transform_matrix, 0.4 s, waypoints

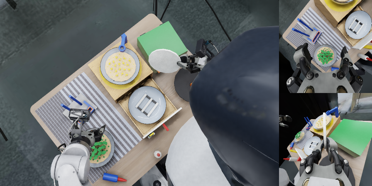R 315 -203 192, 75 60 -27, 50 -79 -37, 7. L 347 242 200, 41 -41 -82, -71 -71 0, 97. Camera 176 135 1134, 15 -13 -98, -65 -76 0
right matrix: 0.436 0.500 0.748 0.315 -0.136 -0.785 0.604 -0.203 0.890 -0.365 -0.274 0.192; gripper: 0.007
left matrix: 0.580 -0.706 0.407 0.347 -0.576 -0.709 -0.407 0.242 0.575 0.002 -0.818 0.200; gripper: 0.097

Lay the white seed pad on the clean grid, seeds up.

right matrix: 0.212 0.739 0.639 0.310 0.222 -0.673 0.705 -0.177 0.952 -0.008 -0.307 0.197; gripper: 0.000
left matrix: 0.581 -0.705 0.407 0.347 -0.576 -0.709 -0.407 0.243 0.575 0.002 -0.818 0.200; gripper: 0.098
